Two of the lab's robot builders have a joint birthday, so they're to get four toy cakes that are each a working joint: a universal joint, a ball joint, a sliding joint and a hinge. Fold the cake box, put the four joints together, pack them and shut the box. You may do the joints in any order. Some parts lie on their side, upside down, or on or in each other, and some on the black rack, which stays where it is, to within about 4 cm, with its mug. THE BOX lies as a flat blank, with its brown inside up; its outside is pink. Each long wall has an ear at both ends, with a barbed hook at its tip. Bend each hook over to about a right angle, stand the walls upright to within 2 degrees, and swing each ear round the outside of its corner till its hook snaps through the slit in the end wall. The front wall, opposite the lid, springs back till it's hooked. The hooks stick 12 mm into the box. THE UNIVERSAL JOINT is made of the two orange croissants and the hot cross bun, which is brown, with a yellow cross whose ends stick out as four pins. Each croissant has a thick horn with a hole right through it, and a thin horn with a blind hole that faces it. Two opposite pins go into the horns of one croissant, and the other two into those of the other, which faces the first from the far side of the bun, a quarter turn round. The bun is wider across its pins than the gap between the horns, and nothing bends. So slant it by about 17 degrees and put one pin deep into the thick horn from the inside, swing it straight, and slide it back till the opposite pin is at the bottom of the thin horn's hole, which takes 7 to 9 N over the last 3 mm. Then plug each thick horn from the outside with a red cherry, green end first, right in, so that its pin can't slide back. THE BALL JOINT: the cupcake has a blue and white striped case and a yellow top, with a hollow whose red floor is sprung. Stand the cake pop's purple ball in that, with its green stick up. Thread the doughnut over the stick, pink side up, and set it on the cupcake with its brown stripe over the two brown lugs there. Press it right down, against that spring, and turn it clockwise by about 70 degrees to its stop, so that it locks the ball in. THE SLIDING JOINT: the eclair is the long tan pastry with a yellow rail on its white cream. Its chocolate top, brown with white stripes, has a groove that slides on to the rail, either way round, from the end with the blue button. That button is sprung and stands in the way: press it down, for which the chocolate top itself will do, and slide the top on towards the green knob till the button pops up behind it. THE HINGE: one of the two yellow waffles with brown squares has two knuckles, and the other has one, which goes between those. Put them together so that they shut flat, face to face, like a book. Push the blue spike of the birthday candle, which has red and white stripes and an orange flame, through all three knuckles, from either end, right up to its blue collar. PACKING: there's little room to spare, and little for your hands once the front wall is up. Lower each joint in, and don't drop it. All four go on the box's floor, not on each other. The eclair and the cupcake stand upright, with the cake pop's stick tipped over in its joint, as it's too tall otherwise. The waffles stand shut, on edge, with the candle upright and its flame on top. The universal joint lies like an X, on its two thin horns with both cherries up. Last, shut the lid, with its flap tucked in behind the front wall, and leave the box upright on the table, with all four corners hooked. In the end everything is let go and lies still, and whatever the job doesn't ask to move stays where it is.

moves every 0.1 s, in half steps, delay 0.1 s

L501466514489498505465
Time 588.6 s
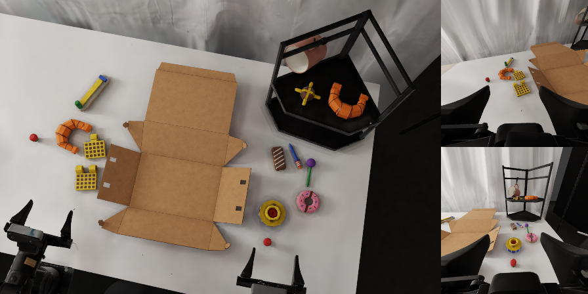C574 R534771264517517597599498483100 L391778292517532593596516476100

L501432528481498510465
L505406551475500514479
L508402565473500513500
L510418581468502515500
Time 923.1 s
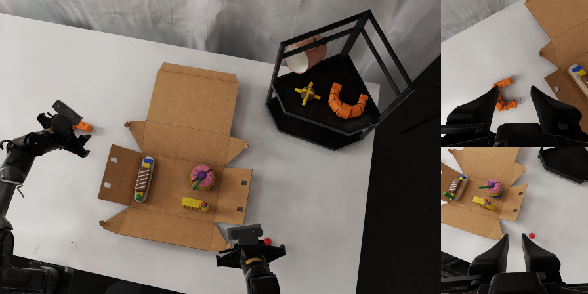C574 R517778272492587549599500516027 L397790348521585548580513442066

L440502502504476496500
L436508496502474496500
L430512495500472496500
L440510496502476496500
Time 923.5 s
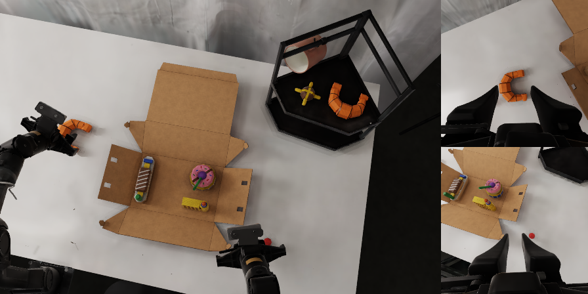C574 R517778272492587549599500516027 L386792348515585550587513452066

L464516500500482496500
L482526504498488496500
L491530505498492496500
L493530505496494496500
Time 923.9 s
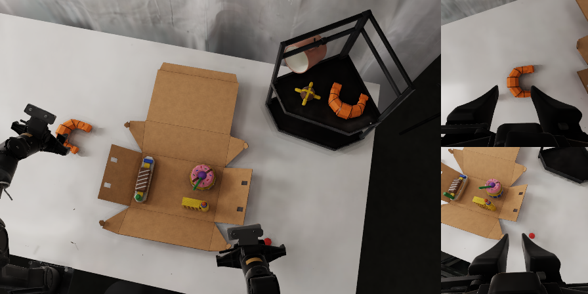C574 R517778272492587549599500516027 L382795348512585551590512459066

L494524503498494496500
L494520503
L494518503498496498500
L494520503
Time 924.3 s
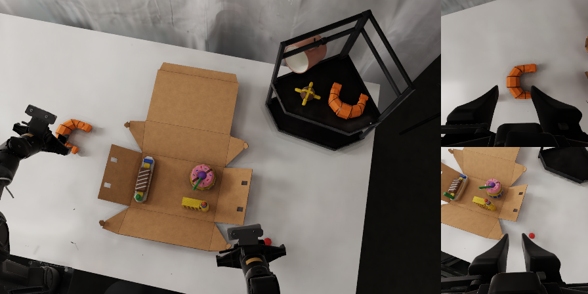C574 R517778272492587549599500516027 L381799349512586550591511460066

L496520504498496498500
L496512504
L498504504
hold
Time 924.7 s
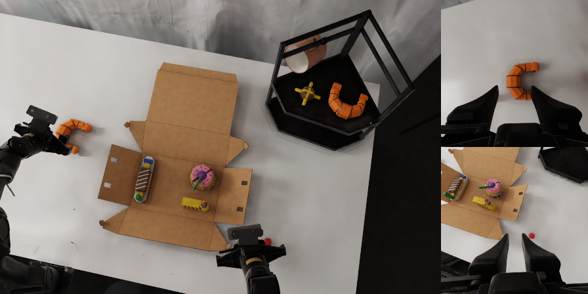C574 R517778272492587549599500516027 L380801349512586549591510460066

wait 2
L499518510
L500532516500496498500
L502540520
L504530518
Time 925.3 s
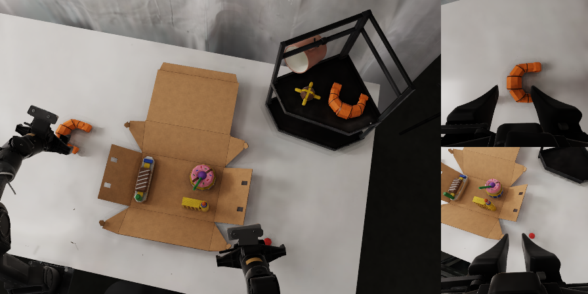C574 R517778272492587549599500516027 L380806350512587549592509462066

L504522518
L506514519
L506510521
L507504515
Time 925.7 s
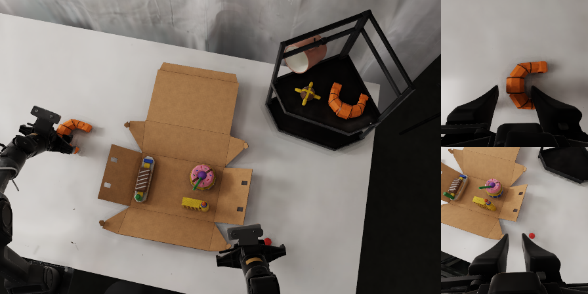C574 R517778272492587549599500516027 L380810352511587548592509463066

L507502515
L507504515
L506508517
L506508517
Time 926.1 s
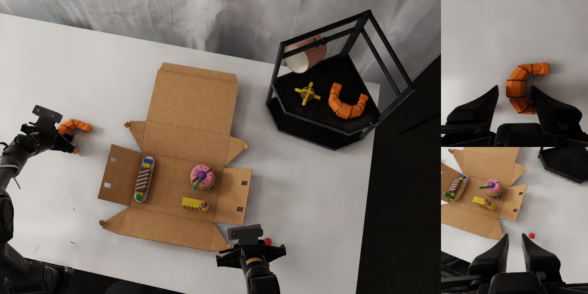C574 R517778272492587549599500516027 L380812353511587549592509463066

L505502513
L505498511
L505494509
L505494509
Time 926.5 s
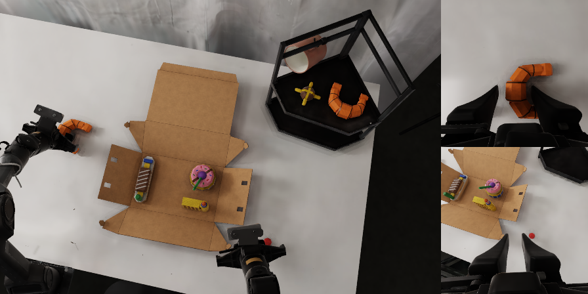C574 R517778272492587549599500516027 L380813354511587549592509463066

L505494507
L505494507
L505494507
L505494507
L505494507
L503494506
L503494506
L503496506
L503496506
L504496504
L504496504
L504496504
L502496504
L502496504
L504496504
L504496504
L502496504
L502496504
L504496504
L504496504
L502496504
L502496504
L502496504
L502496504
L502496504
L504496504
L502496504
L502498502
L502498502500500500460
L502498502500500500460
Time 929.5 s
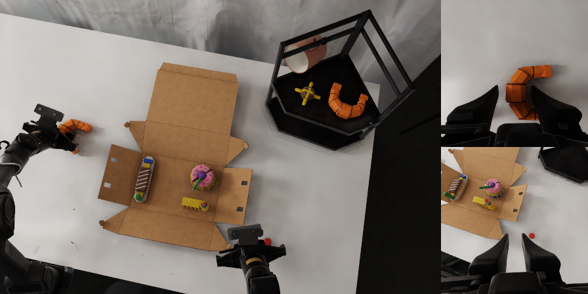C574 R517778272492587549599500516027 L380813355512586549592509463052

L502498502500500500460
L502498502500500500465
L502498502500500500465
L504498502500500500465
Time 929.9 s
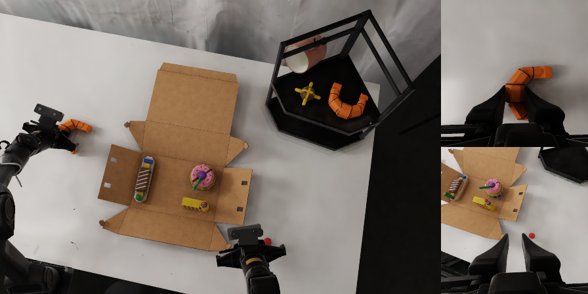C574 R517778272492587549599500516027 L380813355511586549592509463036

hold
hold
hold
hold
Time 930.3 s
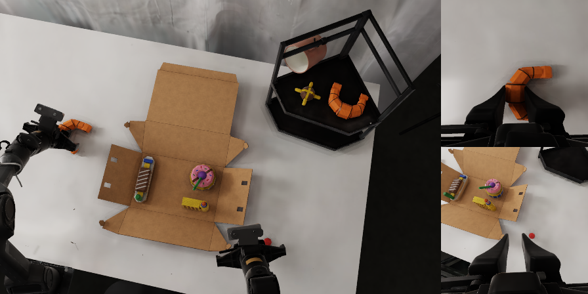C574 R517778272492587549599500516027 L381813355511586549592509463036

hold
hold
hold
hold
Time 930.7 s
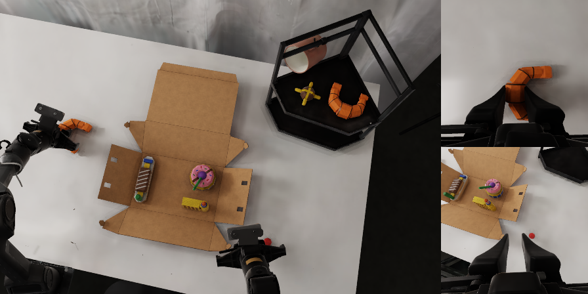C574 R517778272492587549599500516027 L381813355511586549592509463036

R508476541506506499540
R516450580510514499540
R523438597514518499540
R525450593512518499539
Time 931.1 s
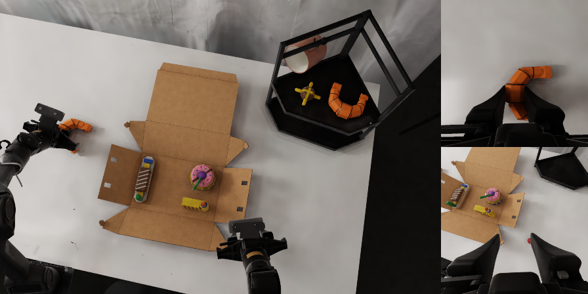C574 R518771281494584555599500511073 L381813355511586549592509463036

R526460583508516497526
R518478558504512496510
R520476558506512499500
R524474567506514499500
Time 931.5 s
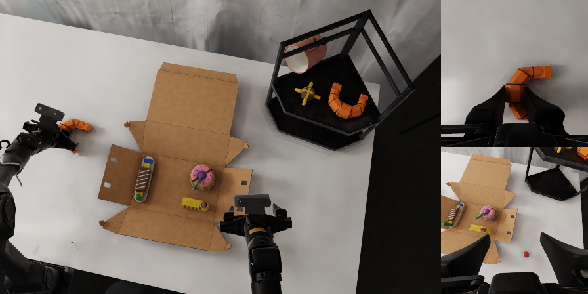C574 R521767292499582558600499504099 L381813355511586549592509463036

R526468579508514499500
R520476560506512499500
R524480561508512499500
R528480567508512499500
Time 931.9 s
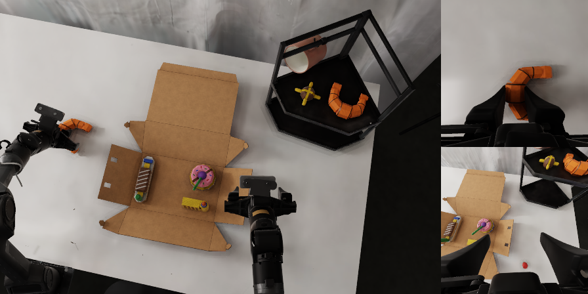C574 R524762302503579561600499498099 L381813355511586549592509463036

R534476580510514497500
R526482559506510497500
R528484561506512499500
R532484567508512499500
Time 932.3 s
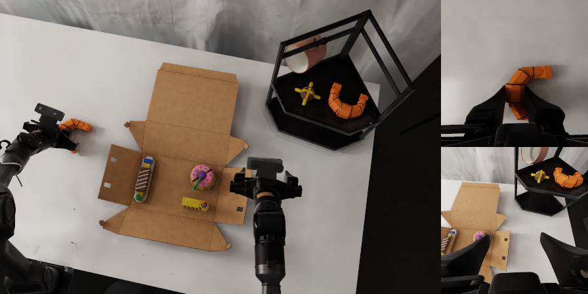C574 R529759313507576564600498492099 L381813355511586549592509463036

R539482578510514499500
R528488559508510499500
R532490559506512499500
R536490566508512499500
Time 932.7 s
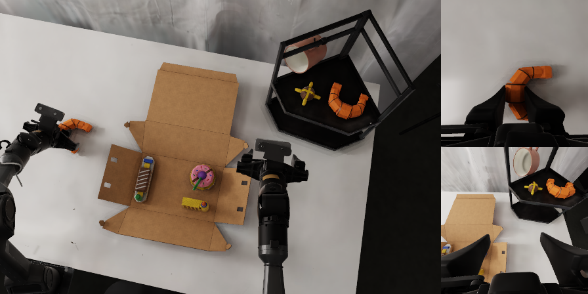C574 R533757323511573567599499485099 L381813355511586549592509463036

R543488578510514499500
R534492560508510499500
R536496560506510497500
R542498564508512497500
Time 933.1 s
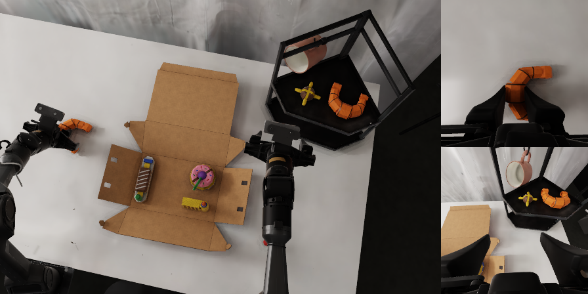C574 R539755334515570569598499479099 L381813355511586549592509463036

R549498575510514497500
R539500556508512499500
R539506556506510499500
R544508561506512499500
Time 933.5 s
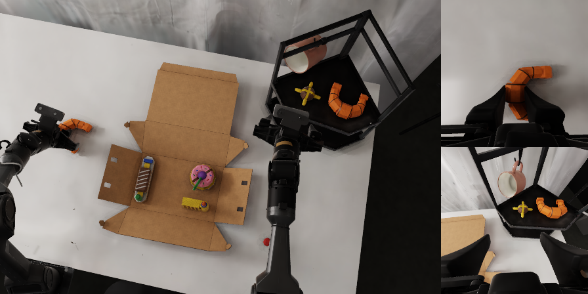C574 R545756344520567571596500473099 L381813355511586549592509463036

R548510565508512499500
R541510552506510499500
R532516543504506498500
R525518537
